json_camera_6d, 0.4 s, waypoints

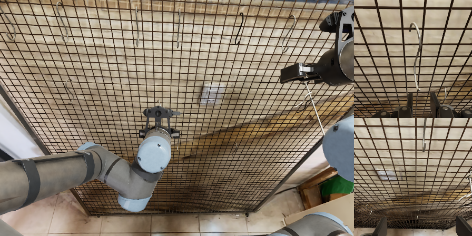R 303 -96 571, -10 4 99, 99 -1 10, 87. L -59 40 825, -2 -15 99, 100 2 2, 26. Camera 1943, 6 -56 -83
{"right": {"position": [0.303, -0.096, 0.571], "rotation": [-0.009, -0.999, 0.035, 0.995, -0.005, 0.101], "gripper": 0.087}, "left": {"position": [-0.059, 0.040, 0.825], "rotation": [0.025, -0.989, -0.145, 0.999, 0.022, 0.023], "gripper": 0.026}}

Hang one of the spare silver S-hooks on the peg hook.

{"right": {"position": [0.303, -0.096, 0.571], "rotation": [-0.009, -0.999, 0.035, 0.995, -0.005, 0.101], "gripper": 0.087}, "left": {"position": [-0.065, 0.025, 0.883], "rotation": [-0.034, -0.993, -0.110, 0.994, -0.045, 0.100], "gripper": 0.026}}
